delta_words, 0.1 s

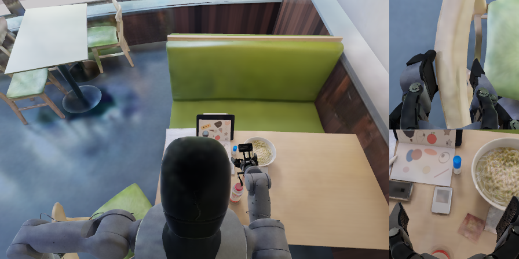R 252 1064 551, -7 58 81, 100 0 9, 121. L -723 1285 132, -37 83 42, 77 3 63, 41. Camera 1275, -1 82 57, 100 1 0

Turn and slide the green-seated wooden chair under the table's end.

L right 6 down 2 away 21 tipaway 1 cw 1 tipright 1 close 2
